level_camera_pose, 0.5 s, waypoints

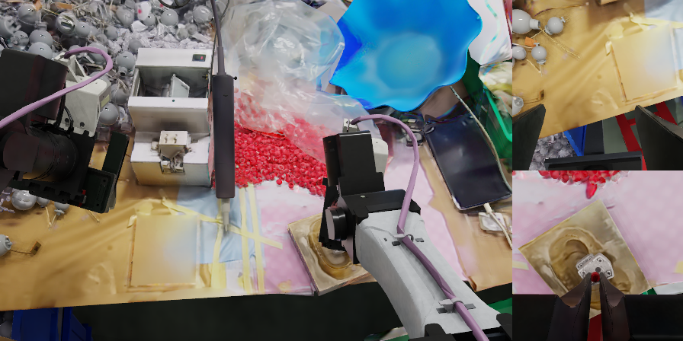R 128 758 336, 8 88 48, 99 0 -17, 8. L -236 658 358, 13 89 44, 96 0 -29, 87. Camera 813, 0 86 51, 100 0 0
R532690334508588548599500483008 L441664339513589544596500471087

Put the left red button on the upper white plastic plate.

R532687335508586550599501483026
